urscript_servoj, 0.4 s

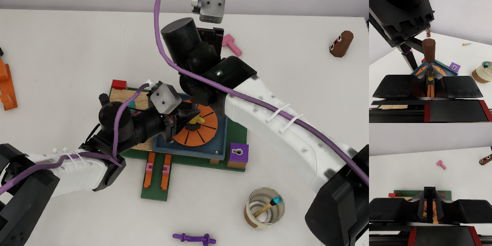R joints 39 116 106 -31 40 27, 473 -44 202, 85 -12 -52, -13 -99 1, 28. L joints -33 108 47 60 27 0, 378 -32 143, 50 -86 0, -86 -50 0, 11. Camera -12 22 863, 44 -4 -90, -1 -100 4
servoj([0.6894, 2.0198, 1.8557, -0.5416, 0.6903, 0.4744]) # right
rq_move(177) # right
servoj([-0.5788, 1.8862, 0.8290, 1.0531, 0.4662, 0.0067]) # left
rq_move(225) # left

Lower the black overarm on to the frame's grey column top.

servoj([0.6884, 2.0138, 1.8291, -0.5144, 0.6886, 0.4717]) # right
rq_move(255) # right
rq_move(255) # left
